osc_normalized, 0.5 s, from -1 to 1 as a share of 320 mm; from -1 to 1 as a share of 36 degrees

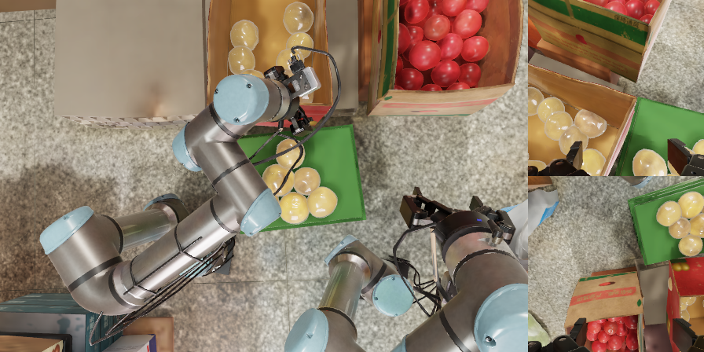R 261 -226 514, 46 -1 -89, 0 100 -1, 87. L 433 40 318, 26 -26 -93, -83 -56 -7, 87. Camera 212 4 1205, 5 10 -99, 16 -98 -9

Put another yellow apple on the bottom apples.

[0.000, 0.000, 0.000, 0.000, 0.000, 0.000, -1.00, 0.019, 0.008, 0.013, -0.011, -0.025, -0.001, -1.00]
